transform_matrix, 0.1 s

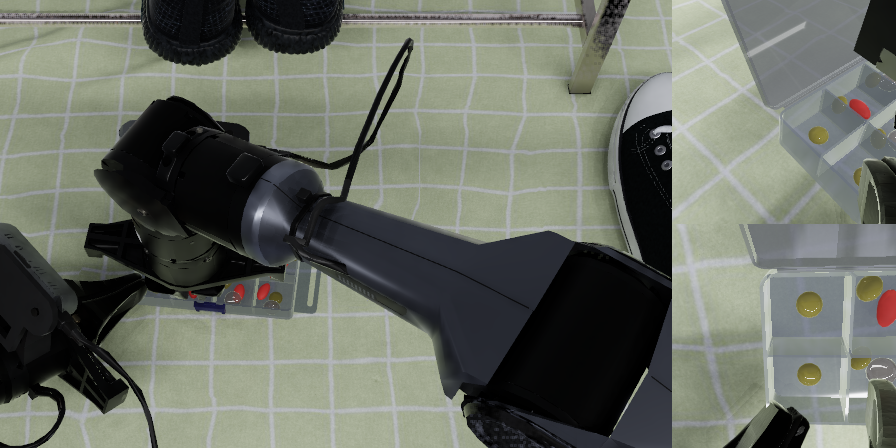R 278 93 30, 3 5 -100, -12 -99 -5, 9. L 270 144 31, 61 -65 -45, -72 -69 1, 0. Camera 12 -1 714, 42 -3 -91, -1 -100 2
right matrix: 0.992 -0.119 0.032 0.278 -0.121 -0.992 0.049 0.093 0.026 -0.052 -0.998 0.030; gripper: 0.009
left matrix: 0.319 -0.723 0.613 0.270 -0.324 -0.691 -0.646 0.144 0.891 0.008 -0.454 0.031; gripper: 0.000

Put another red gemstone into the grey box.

right matrix: 0.992 -0.119 0.046 0.277 -0.122 -0.991 0.064 0.096 0.038 -0.069 -0.997 0.038; gripper: 0.000
left matrix: 0.335 -0.715 0.614 0.272 -0.331 -0.699 -0.634 0.146 0.882 0.009 -0.470 0.024
